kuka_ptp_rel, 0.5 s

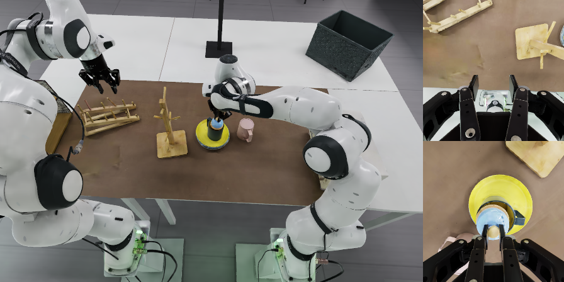R joints -2 18 40 -100 -8 116 -96, 515 -16 176, -2 7 -100, 67 74 4, 19. L joints -9 -17 8 -103 2 86 0, 451 424 402, 0 0 -100, 4 -100 0, 50. Camera -183 -1 1040, 55 1 -84, 4 -100 2

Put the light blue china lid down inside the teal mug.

R: PTP_REL {A1 0.03, A2 2.10, A3 -0.28, A4 -1.57, A5 -1.27, A6 2.76, A7 0.09}
R: GRIP(0.2)
L: GRIP(49.9)
